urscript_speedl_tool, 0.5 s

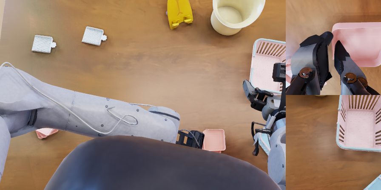R 306 784 219, 5 57 82, 99 4 -9, 121. L 34 972 92, 0 100 0, -23 0 -97, 1. Camera 1010, 0 97 24, 100 0 0

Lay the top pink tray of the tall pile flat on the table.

speedl(in_tool([0.000, 0.000, 0.000, 0.00, 0.00, 0.00]), a=5) # right
rq_move(0) # right
speedl(in_tool([0.000, 0.001, 0.036, 0.00, 0.00, 0.00]), a=5) # left
rq_move(255) # left
